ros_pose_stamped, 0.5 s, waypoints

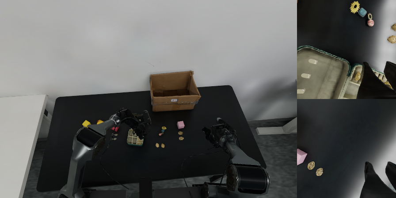R 239 -369 139, 15 -21 -97, -79 -61 1, 26. L 341 -9 64, -3 -43 -90, -96 -23 14, 27. Camera -80 -5 1050, 55 -4 -83, -5 -100 1
right_pose: {position: {x: 0.2391, y: -0.3694, z: 0.1390}, orientation: {x: 0.889, y: -0.439, z: 0.113, w: 0.060}}
right_gripper: {position: 0.0260}
left_pose: {position: {x: 0.3408, y: -0.0088, z: 0.0636}, orientation: {x: 0.774, y: -0.594, z: 0.120, w: 0.183}}
left_gripper: {position: 0.0272}

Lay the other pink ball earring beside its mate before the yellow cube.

right_pose: {position: {x: 0.2390, y: -0.3694, z: 0.1390}, orientation: {x: 0.889, y: -0.440, z: 0.112, w: 0.061}}
right_gripper: {position: 0.0247}
left_pose: {position: {x: 0.3424, y: -0.0816, z: 0.0483}, orientation: {x: 0.770, y: -0.604, z: 0.120, w: 0.169}}
left_gripper: {position: 0.0280}
